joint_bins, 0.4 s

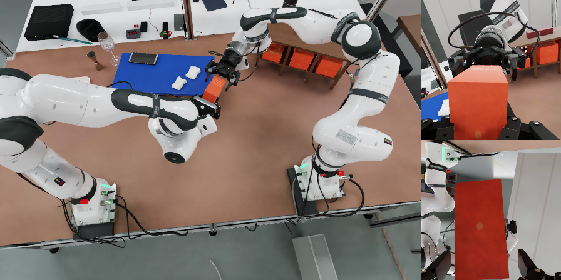R joints -27 54 67 -106 35 94 53, 309 -81 341, -86 51 0, -51 -85 -17, 88. L joints -41 4 -40 -133 105 126 -121, 270 -55 316, 85 -42 -30, -49 -84 -22, 51. Camera -320 -10 1136, 43 -3 -90, -10 -99 -2

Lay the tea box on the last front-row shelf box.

127 129 128 128 128 128 126 255 128 127 129 128 126 129 129 32
